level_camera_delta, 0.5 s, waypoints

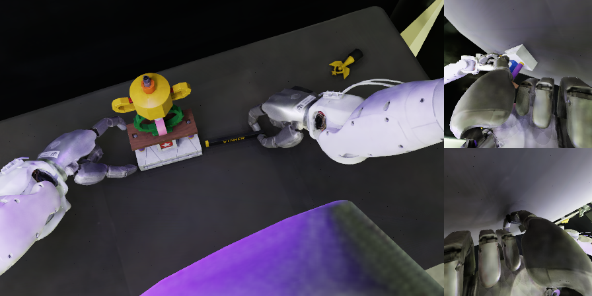R 75 776 348, -48 86 -14, 28 0 -96, 4, tips -25 -90 193, -21 -98 190, -14 -76 99, 6 -79 90, 22 -88 79. L -196 738 294, 60 77 19, -29 -1 96, 79, tips -56 53 198, -54 145 199, -18 73 100, 1 74 93, 22 80 85. Camera 789, 0 93 38, 100 0 0

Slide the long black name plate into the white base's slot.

R500500500500500500496t500500500 L521530508500501499503t500500500i500499500r500500500
